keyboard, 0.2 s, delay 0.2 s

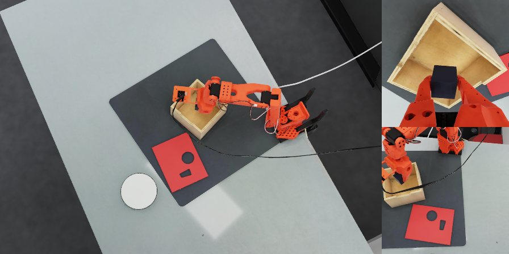R 26 1380 450, -21 98 3, -8 1 -100, 29. Camera 1466, 0 96 27, 100 0 0

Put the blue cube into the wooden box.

> a1 f14 w1 x29
